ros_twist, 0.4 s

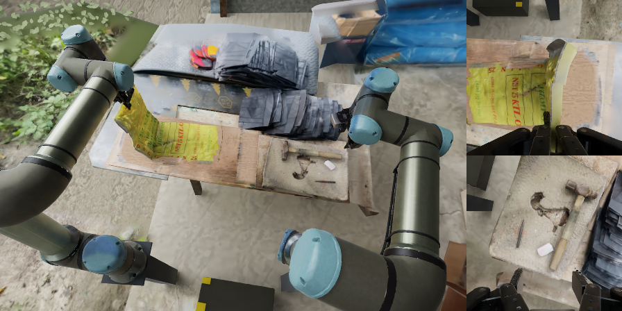R 428 -419 303, 9 -8 -99, 97 23 7, 61. L 544 417 298, 0 -14 -99, 4 99 -14, 3. Camera -106 -37 1087, 49 2 -87, 5 -100 0

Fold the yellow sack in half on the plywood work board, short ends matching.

right_twist: {linear: {x: 0.029, y: 0.015, z: -0.067}, angular: {x: 0.19, y: 0.15, z: -0.74}}
right_gripper: {position: 0.052}
left_twist: {linear: {x: -0.010, y: -0.273, z: -0.038}, angular: {x: 0.97, y: -0.03, z: 0.00}}
left_gripper: {position: 0.000}
